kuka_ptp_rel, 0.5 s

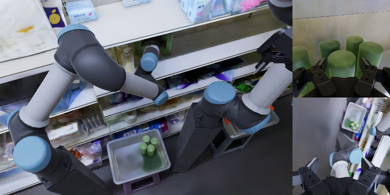R joints -132 -112 66 -40 -95 14, -196 -268 602, 10 -2 -99, 96 27 9, 85. L joints -186 -41 94 -206 -45 -21, 479 -277 146, 83 -44 -33, -47 -88 2, 66. Camera -327 66 939, 49 -17 -85, -34 -94 0

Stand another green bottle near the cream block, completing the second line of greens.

L: PTP_REL {A1 -1.10, A2 -2.86, A3 2.61, A4 0.52, A5 1.04, A6 -0.56}
L: GRIP(66.3)
